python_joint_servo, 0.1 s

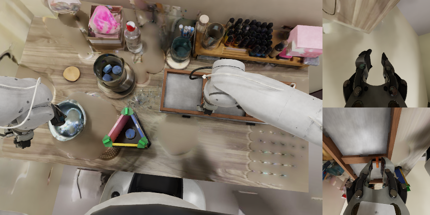R joints 20 -66 -34 -94 175 22 -58, 398 -100 138, -1 0 -100, -100 -3 1, 23. L joints -57 -59 98 -124 -11 -7 -56, 164 464 201, -42 49 -77, -78 -62 3, 26. Camera 223 24 913, 17 3 -99, 18 -98 0
right.servo_j([0.349, -1.150, -0.600, -1.634, 3.058, 0.388, -1.020])
right.gripper.move(0.023)
left.servo_j([-0.995, -1.031, 1.706, -2.169, -0.192, -0.126, -0.976])
left.gripper.move(0.026)

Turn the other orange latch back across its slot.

right.servo_j([0.317, -1.078, -0.458, -1.671, 3.060, 0.415, -1.165])
right.gripper.move(0.024)
left.gripper.move(0.027)
